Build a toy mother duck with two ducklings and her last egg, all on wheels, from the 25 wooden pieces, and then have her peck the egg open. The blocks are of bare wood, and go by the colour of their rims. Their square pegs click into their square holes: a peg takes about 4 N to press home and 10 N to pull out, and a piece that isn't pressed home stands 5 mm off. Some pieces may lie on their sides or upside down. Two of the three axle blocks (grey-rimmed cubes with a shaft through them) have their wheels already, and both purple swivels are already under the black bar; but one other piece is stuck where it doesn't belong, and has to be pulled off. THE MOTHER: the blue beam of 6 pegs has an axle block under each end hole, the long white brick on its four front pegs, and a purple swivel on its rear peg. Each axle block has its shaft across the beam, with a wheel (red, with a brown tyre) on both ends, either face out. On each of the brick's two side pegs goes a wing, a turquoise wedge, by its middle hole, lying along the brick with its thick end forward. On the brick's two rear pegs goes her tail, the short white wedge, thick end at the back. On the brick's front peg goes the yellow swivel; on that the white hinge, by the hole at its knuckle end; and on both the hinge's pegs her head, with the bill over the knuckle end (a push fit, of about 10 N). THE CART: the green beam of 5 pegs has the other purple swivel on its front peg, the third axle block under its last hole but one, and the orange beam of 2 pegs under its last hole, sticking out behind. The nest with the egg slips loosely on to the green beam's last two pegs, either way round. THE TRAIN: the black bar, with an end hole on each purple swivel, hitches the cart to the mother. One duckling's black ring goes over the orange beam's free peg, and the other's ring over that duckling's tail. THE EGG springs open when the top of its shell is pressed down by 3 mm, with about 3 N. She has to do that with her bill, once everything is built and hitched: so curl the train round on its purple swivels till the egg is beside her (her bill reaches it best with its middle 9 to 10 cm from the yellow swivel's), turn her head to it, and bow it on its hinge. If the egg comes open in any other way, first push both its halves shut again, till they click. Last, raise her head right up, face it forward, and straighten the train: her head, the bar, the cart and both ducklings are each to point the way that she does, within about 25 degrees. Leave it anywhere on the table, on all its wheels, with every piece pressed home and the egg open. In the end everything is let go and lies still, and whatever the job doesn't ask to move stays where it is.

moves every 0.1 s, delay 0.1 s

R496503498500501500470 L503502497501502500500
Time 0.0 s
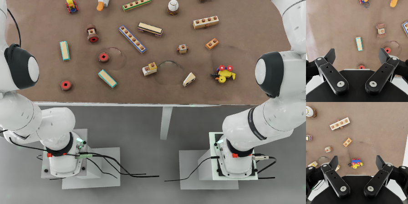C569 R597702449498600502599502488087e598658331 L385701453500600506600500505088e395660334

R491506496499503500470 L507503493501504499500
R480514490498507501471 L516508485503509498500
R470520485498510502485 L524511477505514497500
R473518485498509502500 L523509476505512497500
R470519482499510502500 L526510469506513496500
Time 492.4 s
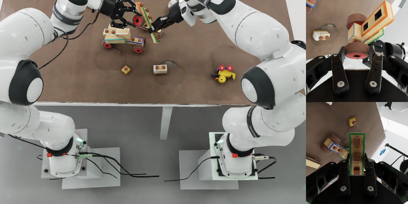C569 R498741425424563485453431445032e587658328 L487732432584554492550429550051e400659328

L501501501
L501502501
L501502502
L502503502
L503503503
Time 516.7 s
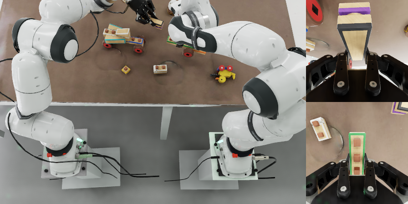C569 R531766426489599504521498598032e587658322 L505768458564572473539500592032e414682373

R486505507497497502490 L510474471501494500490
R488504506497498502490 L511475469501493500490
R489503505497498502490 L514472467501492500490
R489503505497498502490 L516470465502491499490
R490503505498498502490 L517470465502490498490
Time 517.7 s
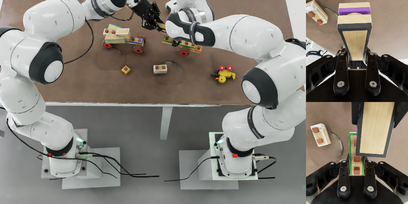C569 R527768428487599501518502598032e587658330 L512749436563576482528500596032e411666350

R502498498 L510503490501494496490
R502498498 L510504493501494496490
R502498498 L510506495501496496490
R502498498 L509505498501496496490
R502498499 L508506500501497496490
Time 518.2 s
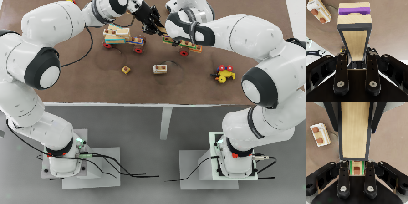C569 R527768428487599501517501598032e587658330 L512751432563576484525500597032e410664346

R502498499 L508506502501497496490
R502498499 L509504502501497496490
R502499498 L510504503501498495490
R502499498 L511505503501498495490
R502501498 L511504503501498495490
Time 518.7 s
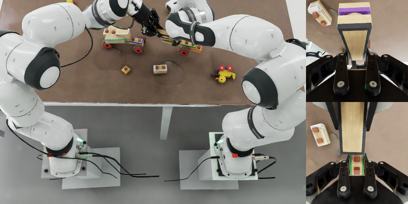C569 R527767429487599501517501598032e587658329 L511754431563576485524500597032e410664346

R502502498 L511503504502498495490
R502502498 L512501504502499495490
R502501499 L511500504502499495490
L512499504502499495490
L511499505502499495490
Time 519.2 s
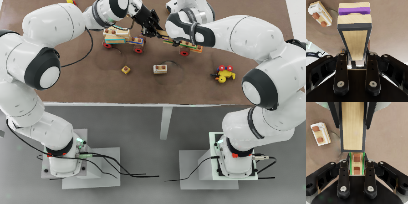C569 R528768428488599501518501598032e587658329 L512754431563576485523501597032e410664346

L510500504501499496490
L506502503
L504502503
L502502504
L501502503
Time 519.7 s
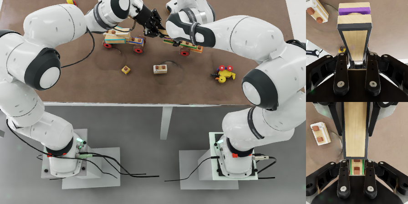C569 R528768428488599501518501598032e587658328 L514754431566574487522498598032e410665346

L501500503
L501499503
L501498502
L501498502
hold
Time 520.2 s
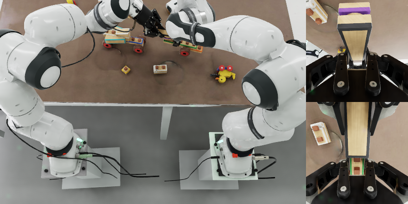C569 R528768428488599501518501598032e587658328 L514755432566574487521498598032e411665346

hold
hold
hold
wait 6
L500499498500501501490
L500499499500502502490
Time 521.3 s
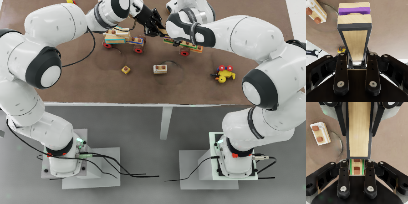C569 R528768428488599501518501598032e587658328 L514755432566574486522498598032e411665347

L500499499501503503490
L500499500501503505490
L499501500501503506490
L499502500501503507490
L500502501500502507490
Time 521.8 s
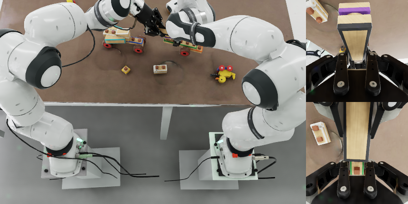C569 R528768428488599501518501598032e587658328 L515753432565575485525498597032e411665347

L500502501500502507490
L501502501500501507490
L501502501501501507490
L501503500500501506490
L501504500500500505490
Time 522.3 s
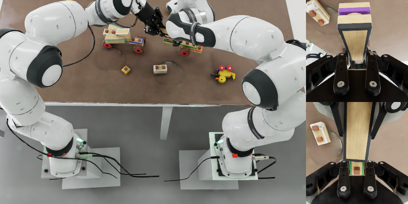C569 R528768428488599501518501598032e587658328 L515753432560578483528499596032e411666348

L500504500500500504490
L500505500500499504490
L500504500
L500502501
hold
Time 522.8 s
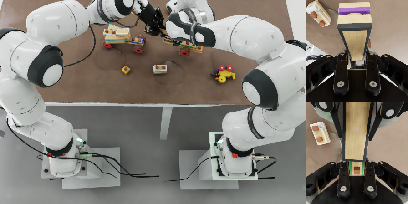C569 R528768428488599502518501598032e587658328 L515754431558580483529500596032e412666348

L499500502
L499500502
hold
hold
hold
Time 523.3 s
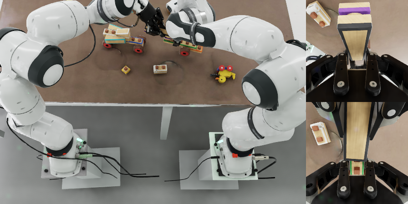C569 R528768428488599502518501598032e587658328 L515754432557580483528500596032e412666349

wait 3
L501499501
hold
hold
L500500501
L500501500
hold
L500502500
L500502500
L500502500
L500502500
L500502499
L500502499
L499502499
L499503499
L499503500
L499504499
L499505499
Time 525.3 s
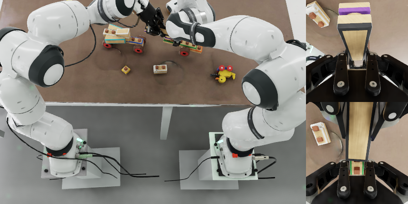C569 R528768428488599502518501598032e587658328 L515754432557580483528500596032e412666349

R499499500 L498507499500501501490
R499498501 L497509499
R499496501 L496511499
R499495501 L496511498
R499494502 L496510498
R499492502501500500490 L495512498500501501490
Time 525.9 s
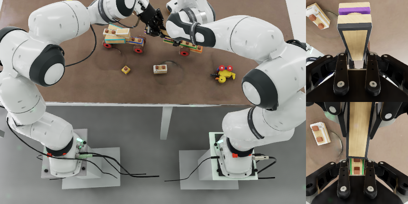C569 R528768428488599502518501598032e587658328 L515756432557581483528501596032e413667350

R499491503 L494514498
R498490503 L494516498
R498488504 L493518497500501502490
R498487504502500500490 L492518497
R498487504 L493516497
R498487504 L493516497
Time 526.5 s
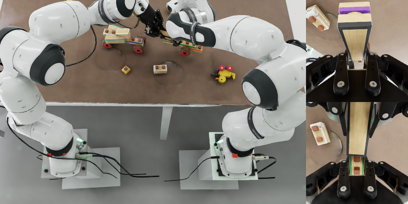C569 R528767428488599502518501598032e587658328 L515758432556581483528501596032e413667350

R498487504 L493515497
R498487504 L494515497
R498487504 L494515497
R498487504 L494515497
R498488503 L494515496
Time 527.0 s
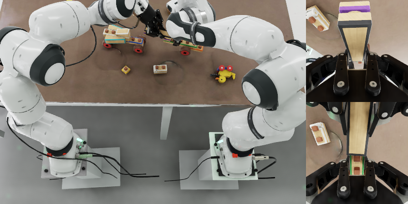C569 R528767429488599502518500598032e587658328 L514758433556581483527501596032e413667350

R498490502 L495515494
R498492500 L497514493500503502490
R498495500 L498514492499503501490
R498498500 L498514492
R497501500 L499513491
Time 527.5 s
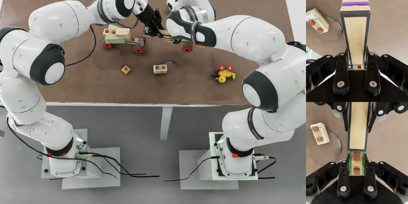C569 R528764430488599504518499598032e587658327 L513758434556582484527500596032e413667350

R497503499 L500513491
R497504499 L500513491
R497504499 L500513491
R497504499 L500513491
R499501499 L500506496500501500490
R501499500 L500499501
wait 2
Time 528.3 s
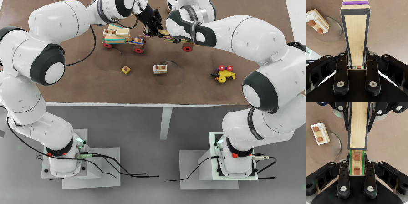C569 R528763430488599504518498598032e587658326 L513758434555582484527500596032e413667350

R501501498499499500524
R501502497499499500524 L500502498
R501502496499499499524 L500502498
R502503496499500499519 L500502498
R507507496498501499508 L500499498
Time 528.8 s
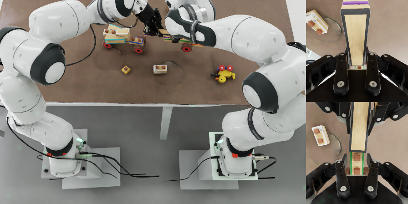C569 R526761430487599505516497599052e587658326 L513759435555582484527500596032e413667351

R510508498 L501497498
R509507499 L501495498
R507507499 L500495499
R504506499 L500496499
R502504499 L499497499
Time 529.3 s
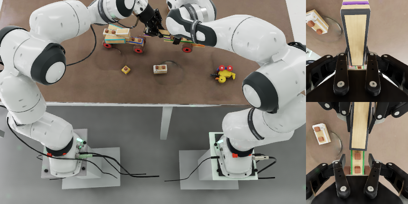C569 R528762429488599503517499598056e587658326 L513759434555582484528500596032e413667351

L498498499
L498498499
R499495502 L498498499
R500491502 L498499499
R501479501 L499499499
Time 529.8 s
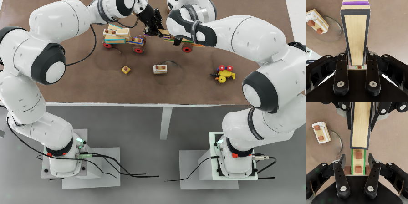C569 R529763429488599503518500598056e587658326 L513758434555582484528501596032e413667351

R502470500
R502468499
R502468498
R502471497
R502475497
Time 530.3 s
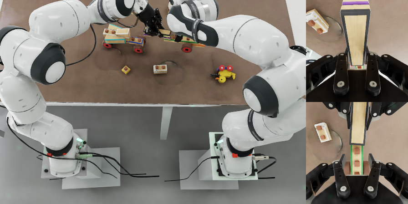C569 R530756430489599504518498598056e587658323 L513758434555582483528501596032e413667351

R501478498
R501481498
R501483498
R501484498
R501484498
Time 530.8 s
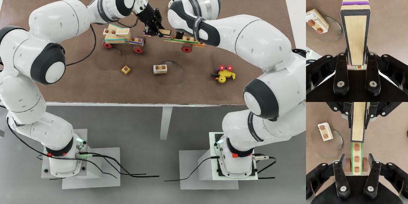C569 R530751429489599505519498598056e587657321 L513758434555582484528500596032e413667351

R501483498
R500485498
R500488498
R500491498
R500492498
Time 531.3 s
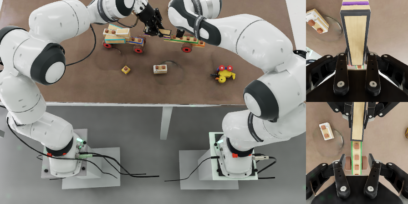C569 R530748429489599505519498598056e587657320 L513758434555582484528500596032e413667351

R500493497
R500493497
R500493498
R500495499
R499497500
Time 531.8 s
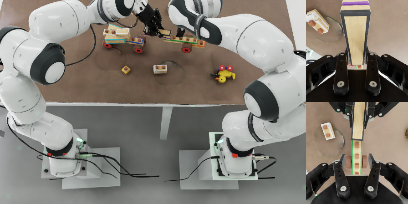C569 R531747429488599504518499598056e588657319 L513758434555582484528501596032e413667351

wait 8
L499500501501499500490
L498501501
L495501501501497500490
L492502502502496501490
L489503503502494501490
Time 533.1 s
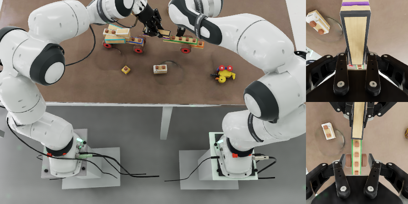C569 R531746429488599504518499598056e588657319 L512758434555582484528500596032e412667350

L487504503502493502490
L486506503502493502490
L485507503502492502490
L486509503501492502490
L487511502501492502490
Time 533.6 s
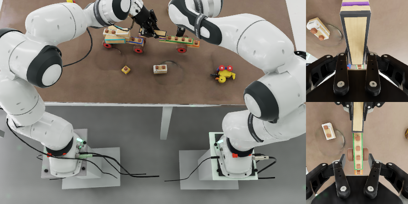C569 R530746429488599503518499598056e588657319 L507761435554583489523498597032e411665348

L492507502500493502490
L494507502500493501490
L496507502500494501490
L497506502500495501490
L499506502500495500490
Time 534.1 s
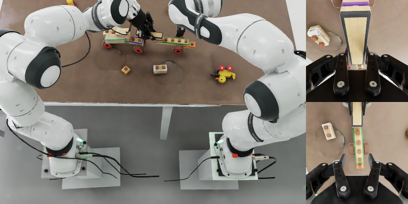C569 R530747429488599503518499598056e588657319 L503765435553585492519498598032e410665346

L500506502500496500490
L502504503500496500490
L503504503500496500490
L504505503500496499490
L504504503500497499490
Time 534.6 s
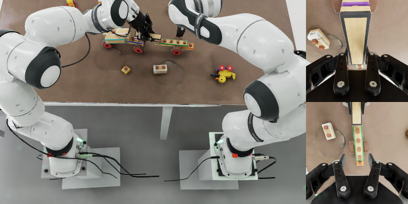C569 R530747429488599503517499598056e588657319 L502767435552585493518497598032e410665346

L505504503500497499490
L506502503500497499490
L506501504500497499490
L506501503500497499490
L507501503500497499490
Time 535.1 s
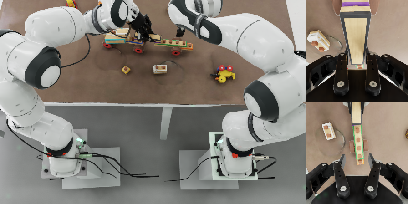C569 R530747429488599503517499598056e588657319 L502768435552585493518497598032e410665346

L507501502
L506501501
L505501501
L503502502
L501502502
